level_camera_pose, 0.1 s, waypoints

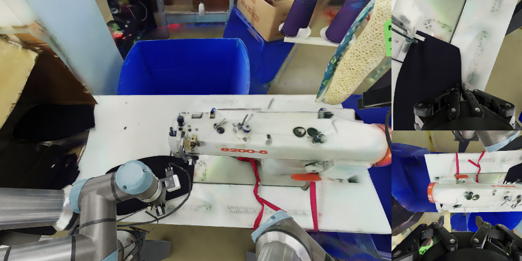R 373 335 245, 4 89 46, -100 0 8, 87. L -170 727 131, 0 100 0, 30 0 -95, 9. Camera 749, -5 86 51, 100 6 0
R593584311504589546400500508087 L457682283500600500530500405009

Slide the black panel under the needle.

R592585310504589546400500508048 L457682283500600500531500405030
